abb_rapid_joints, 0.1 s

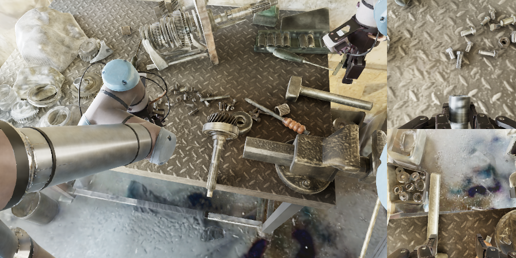R joints 86 -61 76 -102 -94 -87, 681 -238 185, -4 -5 -100, -99 11 4, 56. L joints 74 -76 129 -154 -83 -203, 517 331 41, 21 7 -98, 14 -99 -4, 29. Camera 78 30 781, 50 17 -85, 21 -98 -7
T_ROB_R: MoveAbsJ [86.3,-61.2,75.7,-102.2,-93.6,-86.9], vmax, fine, tool0;
T_ROB_R: g_MoveTo 55.7;
T_ROB_L: MoveAbsJ [73.6,-75.7,128.6,-154.1,-82.8,-202.7], vmax, fine, tool0;
T_ROB_L: g_MoveTo 29.2;

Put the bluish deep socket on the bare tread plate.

T_ROB_R: g_MoveTo 56.3;
T_ROB_L: MoveAbsJ [72.5,-74.0,131.4,-158.3,-82.6,-203.7], vmax, fine, tool0;
T_ROB_L: g_MoveTo 5.7;
